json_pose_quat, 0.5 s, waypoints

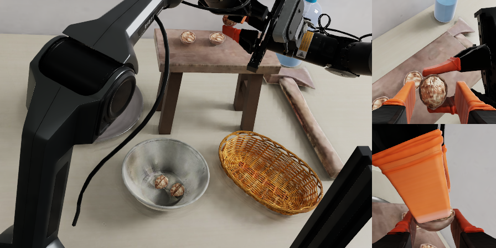R 425 -27 276, 49 87 -2, 78 -42 46, 36. L 415 -16 306, 54 -48 -69, -63 -77 4, 40. Camera -263 201 704, 68 -18 -71, -11 -98 14
{"right": {"position": [0.425, -0.027, 0.276], "rotation": [0.200, -0.512, -0.498, -0.670], "gripper": 0.036}, "left": {"position": [0.415, -0.016, 0.306], "rotation": [0.147, 0.869, -0.303, 0.362], "gripper": 0.040}}

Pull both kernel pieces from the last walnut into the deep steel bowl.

{"right": {"rotation": [0.201, -0.513, -0.499, -0.669], "gripper": 0.029}, "left": {"position": [0.417, -0.016, 0.301], "rotation": [0.142, 0.871, -0.302, 0.361]}}
